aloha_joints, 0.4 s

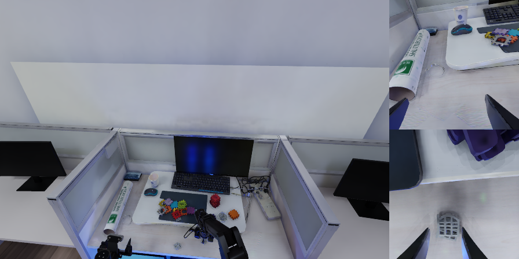R joints 27 106 68 -38 4 35, 342 -135 26, 21 4 -98, -13 -99 -7, 37. L joints -2 2 1 -11 -5 4, 240 303 118, 96 3 -27, 1 -100 -7, 87. Camera -268 -144 1121, 86 9 -50, 10 -99 0
[-0.030, 0.042, 0.023, -0.193, -0.082, 0.063, 1.00, 0.478, 1.850, 1.195, -0.665, 0.076, 0.609, 0.43]

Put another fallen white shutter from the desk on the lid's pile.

[-0.030, 0.042, 0.023, -0.193, -0.082, 0.063, 1.00, 0.480, 1.877, 1.151, -0.589, 0.079, 0.604, 0.23]
